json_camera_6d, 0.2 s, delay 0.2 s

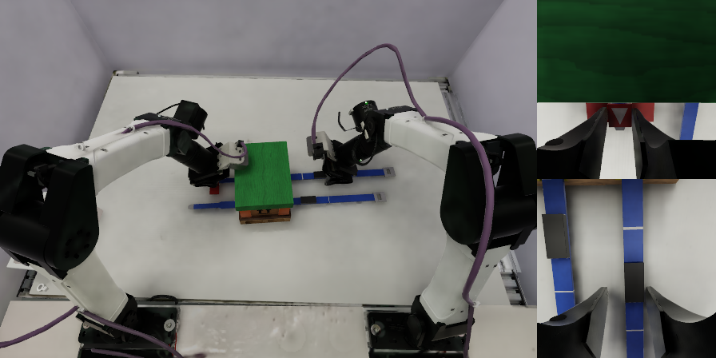R 156 -11 759, -63 39 67, -8 -89 45, 39. L -144 1 751, 45 36 82, 7 90 -43, 23. Camera 706, -1 -45 -89
{"right": {"position": [0.156, -0.011, 0.759], "rotation": [-0.773, -0.230, -0.591, -0.077, -0.891, 0.447], "gripper": 0.039}, "left": {"position": [-0.144, 0.001, 0.751], "rotation": [0.889, -0.249, -0.384, 0.065, 0.899, -0.432], "gripper": 0.023}}

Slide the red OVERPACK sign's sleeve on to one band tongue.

{"right": {"position": [0.151, -0.014, 0.764], "rotation": [-0.771, -0.226, -0.595, -0.069, -0.900, 0.431], "gripper": 0.025}, "left": {"position": [-0.144, 0.001, 0.751], "rotation": [0.890, -0.249, -0.383, 0.066, 0.900, -0.432], "gripper": 0.011}}
